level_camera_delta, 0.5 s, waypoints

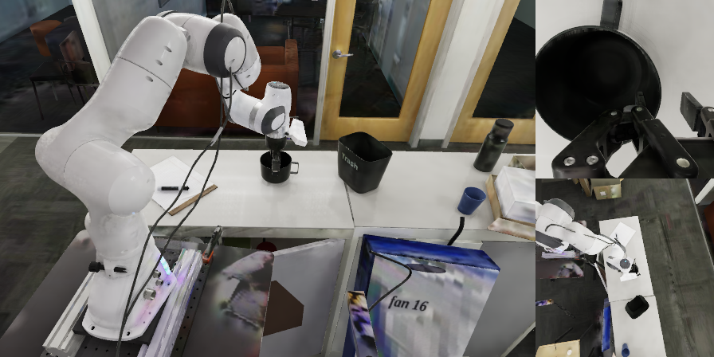R 24 822 1036, -2 100 2, 3 2 -100, 40. Camera 912, 0 64 77, 100 0 0

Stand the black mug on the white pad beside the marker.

R506521506502503497501
